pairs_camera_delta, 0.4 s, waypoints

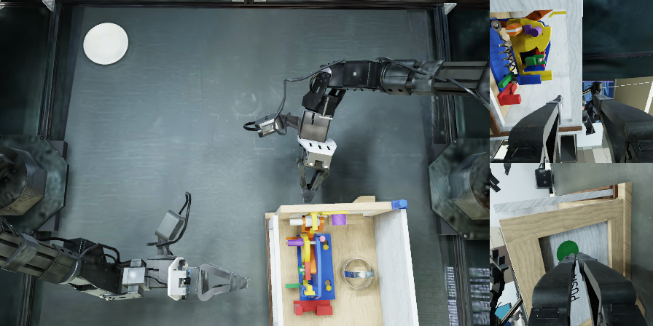R 113 62 751, -19 94 29, 10 -28 96, 0. L -4 195 675, 100 -4 -4, -4 -21 -98, 31. Camera 857, 0 -20 -98

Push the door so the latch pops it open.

R: position x=-5 y=+14 z=-2 rotation rx=+0.3 ry=-0.7 rz=-3.3 | L: position x=+0 y=-1 z=+0 rotation rx=-0.1 ry=-0.6 rz=-0.2 grip=+1
